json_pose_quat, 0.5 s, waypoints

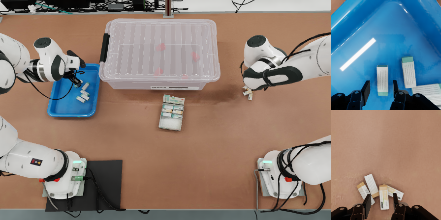R 411 -441 72, -9 -32 -94, -97 -17 15, 42. L 459 547 26, -1 3 -100, -64 -77 -2, 42. Camera -82 21 1040, 35 1 -94, 0 -100 -1
{"right": {"position": [0.411, -0.441, 0.072], "rotation": [0.156, 0.761, -0.626, 0.066], "gripper": 0.042}, "left": {"position": [0.459, 0.547, 0.026], "rotation": [0.012, -0.940, 0.340, 0.009], "gripper": 0.042}}

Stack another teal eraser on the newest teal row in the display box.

{"left": {"position": [0.463, 0.542, 0.023], "rotation": [0.007, -0.942, 0.335, 0.002]}}
